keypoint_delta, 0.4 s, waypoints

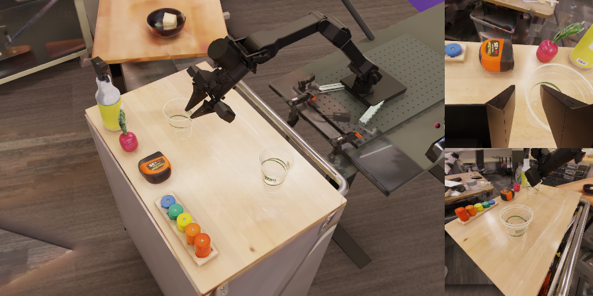R -80 788 794, -72 61 -33, -51 -13 85, 25. Camera 920, 0 76 65, 100 0 0

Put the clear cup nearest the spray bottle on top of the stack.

R497500500501499496497498504
